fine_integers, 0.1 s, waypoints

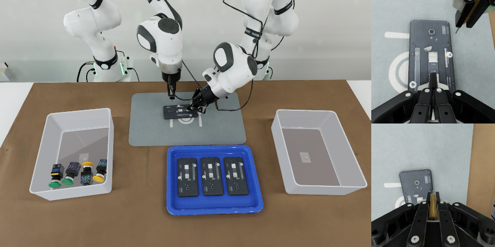R 328 -54 72, -1 0 -100, -100 2 1, 11. L 361 23 25, -7 -62 -78, -99 -3 11, 0. Camera 1037 -33 853, -58 3 -81, 3 100 2
32812,-5412,7221,21897,-22427,-189,1126,36089,2320,2548,18642,-17415,5390,0

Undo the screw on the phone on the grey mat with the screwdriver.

33548,-4299,6240,22065,-22210,-96,3,35981,2352,2134,18725,-17458,5291,0
